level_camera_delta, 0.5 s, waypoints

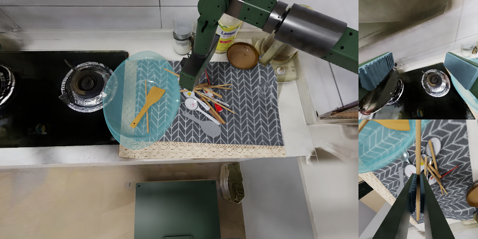R 70 542 299, 0 100 0, 48 0 88, 6. L -366 263 220, -5 36 93, 95 31 -7, 86. Camera 682, 3 96 29, 100 -3 0

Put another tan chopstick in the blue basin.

R396501475500580500494 L500500500
